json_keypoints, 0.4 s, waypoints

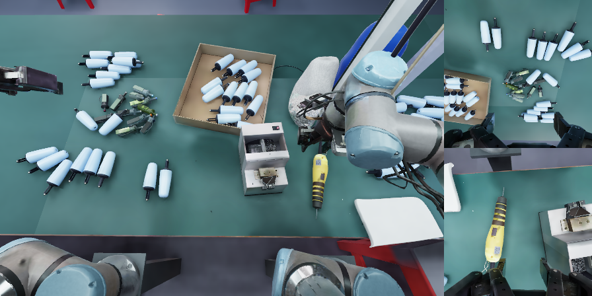R 368 -265 167, 0 1 -100, 8 100 1, 55. L 376 370 414, 48 -2 -88, 1 100 -2, 88. Camera 86 0 757, 43 1 -90, 1 -100 -1
{"right": {"points": [367.6, -265.5, 287.0, 364.6, -302.0, 166.8, 370.9, -227.3, 167.3]}, "left": {"points": [318.3, 371.8, 518.7, 376.5, 423.6, 412.8, 375.7, 316.0, 414.4]}}

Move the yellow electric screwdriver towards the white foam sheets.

{"right": {"points": [350.2, -337.3, 214.1, 339.8, -381.4, 93.8, 361.4, -291.9, 94.4]}}
